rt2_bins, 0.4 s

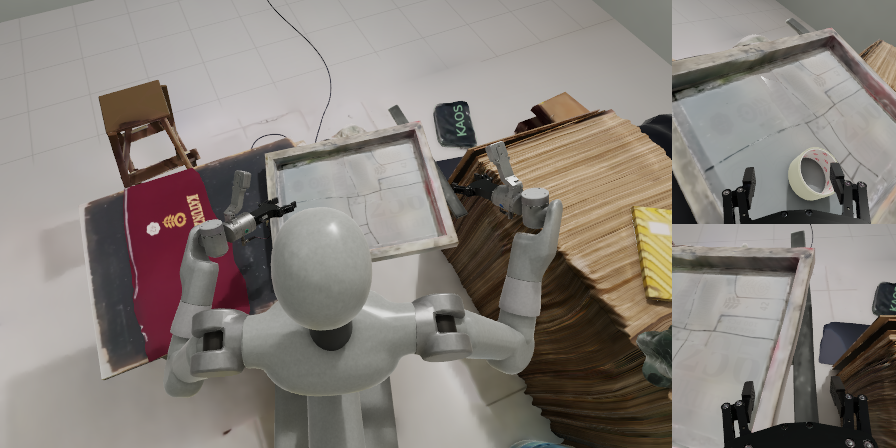R 457 -428 260, 74 31 -60, 38 -93 -1, 71. L 458 118 199, 64 -65 -41, -50 -76 43, 71. Camera -192 3 1244, 48 -3 -88, -7 -100 0

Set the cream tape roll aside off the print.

0 128 128 128 128 128 128 0 117 59 108 161 139 100 0
